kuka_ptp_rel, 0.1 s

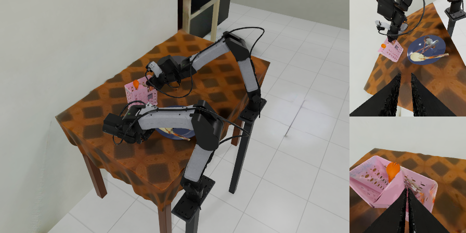R joints 34 114 78 2 21 13, 492 -51 139, 84 13 -52, 16 -99 1, 5. L joints 17 78 63 -65 62 111, 273 237 219, 32 -82 -47, -88 -7 -46, 23. Camera -258 837 983, 40 -61 -68, -84 -55 0

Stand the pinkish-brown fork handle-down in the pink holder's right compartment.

R: PTP_REL {A1 0.01, A2 0.30, A3 -0.04, A4 0.34, A5 0.00, A6 0.01}
R: GRIP(0.0)
L: GRIP(23.6)
